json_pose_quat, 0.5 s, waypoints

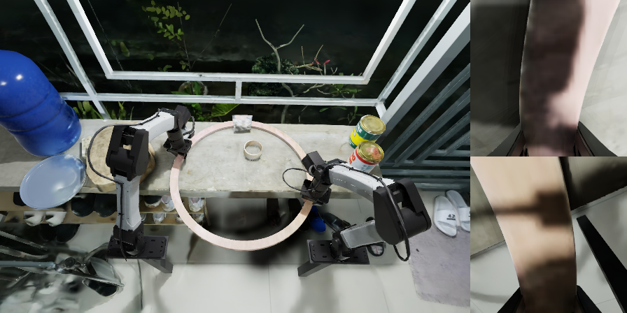R 190 -281 19, 0 0 -100, -40 -92 0, 32. L 385 254 19, -1 1 -100, -30 -95 0, 33. Camera -196 20 931, 54 0 -84, 2 -100 2
{"right": {"position": [0.190, -0.281, 0.019], "rotation": [0.001, -0.979, 0.202, 0.002], "gripper": 0.032}, "left": {"position": [0.385, 0.254, 0.019], "rotation": [0.003, -0.988, 0.152, 0.007], "gripper": 0.033}}

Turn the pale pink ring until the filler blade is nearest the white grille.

{"right": {"position": [0.184, -0.283, 0.020], "rotation": [-0.002, -0.980, 0.197, 0.003], "gripper": 0.071}, "left": {"position": [0.386, 0.253, 0.021], "rotation": [0.002, -0.986, 0.164, 0.009], "gripper": 0.073}}
